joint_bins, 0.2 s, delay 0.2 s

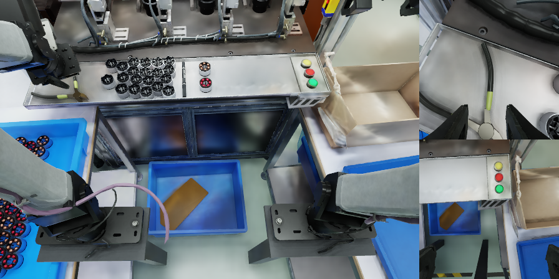R joints -13 74 91 -80 -6 -11, 272 -273 311, 46 1 -89, 0 -100 -1, 90. L joints 18 92 45 -3 -4 -5, 373 361 85, 59 26 -77, 41 -91 0, 30. Camera -96 1 557, 48 -2 -88, -2 -100 1

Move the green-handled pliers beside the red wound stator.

128 128 128 128 128 128 255 128 128 128 128 128 128 84
